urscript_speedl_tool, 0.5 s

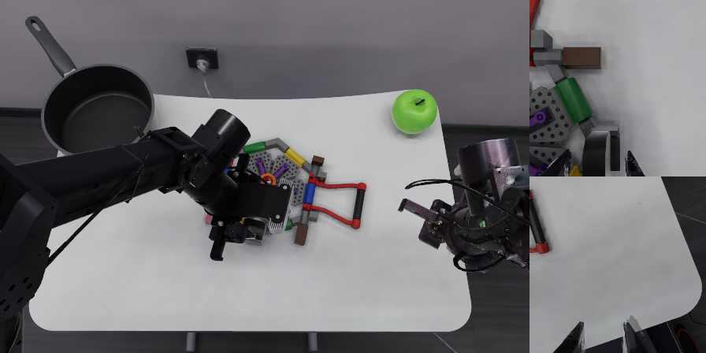R 260 687 222, -3 98 21, 89 11 -43, 23. L -5 776 276, 47 88 -11, -24 1 -97, 32. Camera 841, 1 91 42, 100 -2 0

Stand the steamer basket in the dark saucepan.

speedl(in_tool([0.000, 0.000, 0.000, 0.00, 0.00, 0.00]), a=5) # right
rq_move(185) # right
speedl(in_tool([-0.001, 0.001, 0.016, 0.00, 0.00, 0.00]), a=5) # left
rq_move(160) # left
